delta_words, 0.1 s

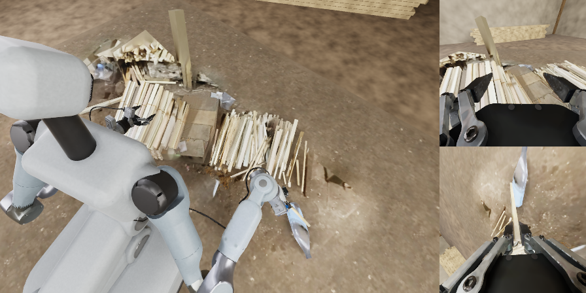R 285 969 303, 46 88 15, -82 48 -31, 12. L -383 894 759, 51 25 82, 85 2 -53, 101. Camera 1290, 0 86 51, 100 0 0

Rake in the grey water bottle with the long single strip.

R left 15 up 8 near 3 tipaway 1 tipright 1 close 12
